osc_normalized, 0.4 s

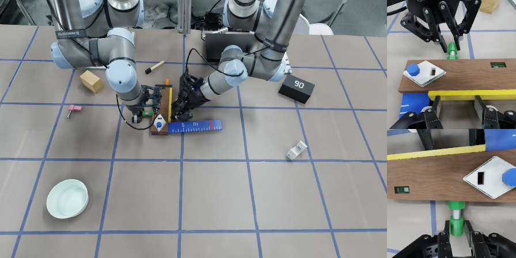R 363 -164 23, -25 1 -97, 97 -1 -25, 27. L 355 -36 26, 0 -67 -74, -100 0 0, 56. Camera 891 -2 803, -51 5 -86, 1 100 5

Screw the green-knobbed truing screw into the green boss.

[-0.018, -0.001, 0.000, -0.006, -0.416, -0.001, 0.37, 0.000, 0.000, 0.000, 0.000, 0.000, 0.000, -0.29]
